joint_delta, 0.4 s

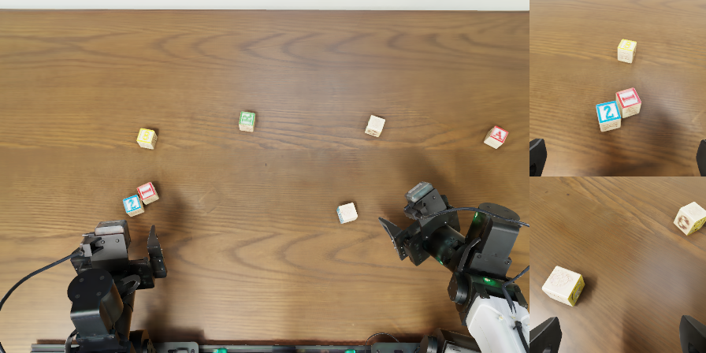R joints -13 59 13 0 -38 -36, 259 -207 92, 68 46 -57, 60 -80 6, 70. L joints 4 2 9 -36 0 0, 205 270 133, 88 9 -48, 10 -99 0, 89. Camera 38 36 920, 33 0 -95, 0 -100 0

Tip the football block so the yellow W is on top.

R473783663554363385499
